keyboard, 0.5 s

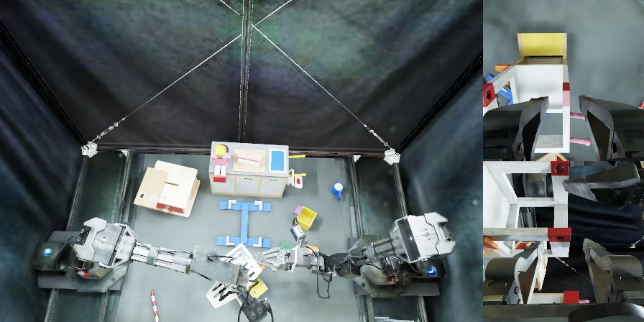R 66 1051 199, -99 1 12, 0 -100 1, 46. L -2 1041 126, 0 100 0, -79 0 -61, 32. Camera 1245, 2 90 44, 100 -2 0

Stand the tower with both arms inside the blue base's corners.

R> a13 w3 q1 L> d1 f13 s1
